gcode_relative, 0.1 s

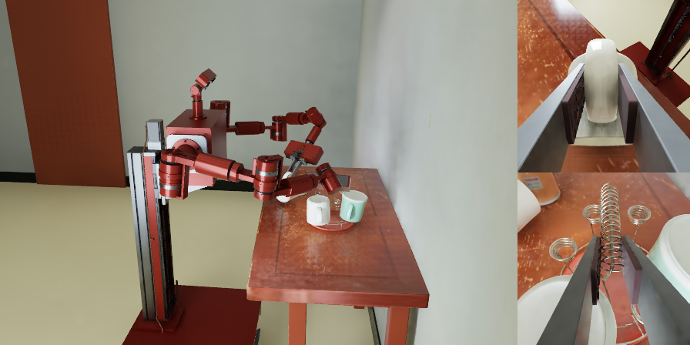R 576 -29 149, 13 81 -58, 99 -16 0, 15. L 405 183 124, -43 -64 -63, -83 56 1, 19. Base. Head 0 42. Camera 489 -1777 854, -10 93 -34, 99 11 0

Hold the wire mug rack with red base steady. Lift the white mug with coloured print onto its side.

T1 G91 G1 X0.0 Y0.0 Z0.0 A0.0 B0.0 C0.0 S0.0
T2 G91 G1 X0.0 Y-0.1 Z-4.9 A0.4 B-0.5 C-0.1 S0.0
